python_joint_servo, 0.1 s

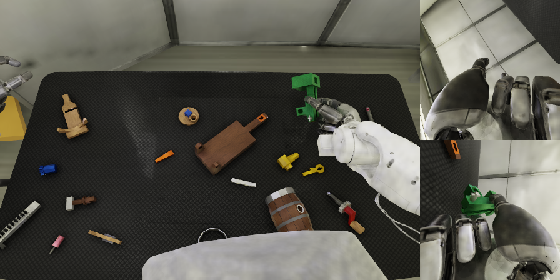R joints 71 -49 0 77 -7 -34 -17, 619 -227 96, 64 68 -35, -32 65 69, 43, tips -44 -72 201, -41 -122 201, -18 -77 99, 1 -78 93, 19 -85 82. L joints 80 -75 0 70 -30 0 1, 585 478 259, 61 -67 -42, 63 73 -26, 51, tips -52 69 199, -52 131 200, -21 74 101, -1 77 95, 18 83 84. Camera 176 52 786, 42 0 -91, 1 -100 0
right.servo_j([1.236, -0.849, 0.003, 1.343, -0.120, -0.602, -0.295])
right.gripper.move(0.043)
right.move_thumb(-0.044, -0.072, 0.201)
right.move_index(-0.041, -0.122, 0.201)
right.move_middle(-0.018, -0.077, 0.099)
right.move_ring(0.001, -0.078, 0.093)
right.move_little(0.019, -0.085, 0.082)
left.servo_j([1.395, -1.310, -0.009, 1.218, -0.521, -0.005, 0.009])
left.gripper.move(0.051)
left.move_thumb(-0.052, 0.069, 0.199)
left.move_index(-0.052, 0.131, 0.200)
left.move_middle(-0.021, 0.074, 0.101)
left.move_ring(-0.001, 0.077, 0.095)
left.move_little(0.018, 0.083, 0.084)

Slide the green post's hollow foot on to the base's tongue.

right.servo_j([1.234, -0.843, 0.008, 1.339, -0.106, -0.598, -0.291])
right.gripper.move(0.000)
right.move_thumb(-0.044, -0.071, 0.201)
right.move_index(-0.041, -0.123, 0.201)
left.gripper.move(0.050)
left.move_thumb(-0.052, 0.068, 0.199)
